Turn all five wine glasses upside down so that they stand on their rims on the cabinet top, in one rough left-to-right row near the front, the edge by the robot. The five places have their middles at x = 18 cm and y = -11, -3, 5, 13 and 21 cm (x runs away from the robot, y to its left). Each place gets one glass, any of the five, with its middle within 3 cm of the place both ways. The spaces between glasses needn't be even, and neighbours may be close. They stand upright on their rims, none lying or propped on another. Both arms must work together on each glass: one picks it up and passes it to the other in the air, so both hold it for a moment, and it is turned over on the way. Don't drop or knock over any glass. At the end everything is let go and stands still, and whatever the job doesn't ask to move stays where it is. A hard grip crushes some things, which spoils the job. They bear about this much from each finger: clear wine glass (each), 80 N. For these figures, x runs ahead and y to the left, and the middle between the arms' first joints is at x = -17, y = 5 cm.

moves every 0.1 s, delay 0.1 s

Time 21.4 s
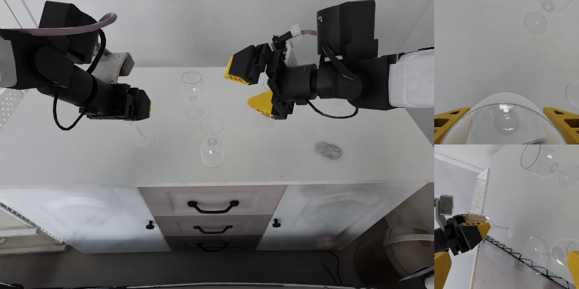C550 R508575345419539543550585517093 L452591348526581552596479483056

R510471503489508528500 L537439504495495452500
R510472504490508527500 L540440503494494451500
R510473505491507524500 L543445504494493450500
R509477505492506522500 L543451503492493450500
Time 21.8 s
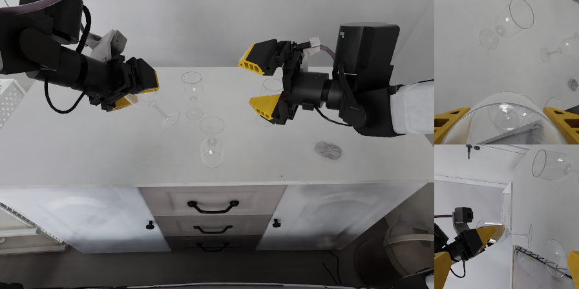C550 R512571347416519550524597503093 L464578353557562554576435495056

R508479506493506519500 L542469496488494452500
R508483506494505517500 L541485492483495455500
R507484507495504514500 L540493492483497458500
R508484508497504512500 L537500496484497462500
